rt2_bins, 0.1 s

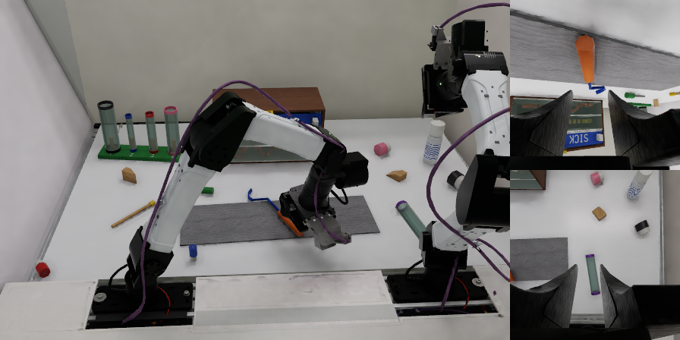R 242 -322 300, 81 1 -59, 1 -100 -1, 27. L 211 -24 58, 30 18 -94, -44 90 3, 42. Camera -765 120 822, 83 -5 -55, -5 -100 0

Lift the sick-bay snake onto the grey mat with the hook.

0 128 128 128 128 128 128 180 129 128 123 128 128 128 144
